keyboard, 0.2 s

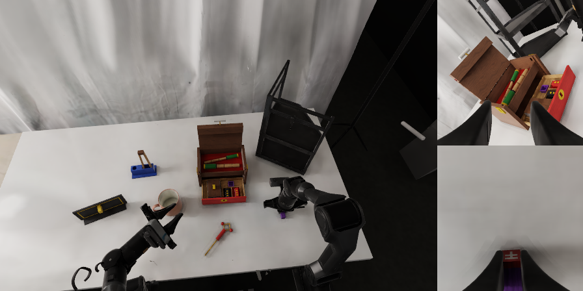R 240 1044 400, 0 100 0, 100 0 7, 15. L -149 825 311, 65 16 74, 52 62 -59, 36. Camera 1057, -1 82 57, 100 1 0

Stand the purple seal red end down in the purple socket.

R> a2 r20 j1 x15 L> x1
